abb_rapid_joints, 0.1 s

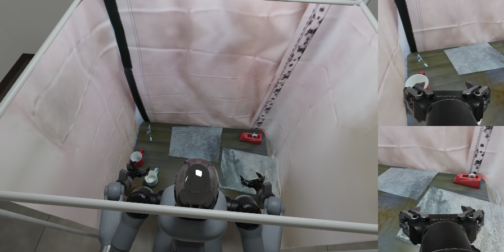R joints -122 73 72 135 21 -32 -38, 294 -336 168, 78 24 -58, 28 -96 -2, 102. L joints 128 -72 -73 -136 -28 30 32, 299 330 170, 79 -24 -57, -28 -96 3, 102. Camera -187 18 1431, 53 3 -85, 8 -100 2
T_ROB_R: MoveAbsJ [-121.7,72.6,71.6,134.8,20.8,-31.6,-38.4], vmax, fine, tool0;
T_ROB_R: g_MoveTo 101.8;
T_ROB_L: MoveAbsJ [128.5,-72.4,-73.0,-135.8,-27.8,29.5,32.0], vmax, fine, tool0;
T_ROB_L: g_MoveTo 101.8;

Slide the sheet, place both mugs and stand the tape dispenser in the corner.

T_ROB_R: MoveAbsJ [-120.8,72.7,70.0,134.3,19.9,-31.6,-37.3], vmax, fine, tool0;
T_ROB_L: MoveAbsJ [129.4,-71.8,-73.4,-134.7,-27.7,27.5,34.0], vmax, fine, tool0;
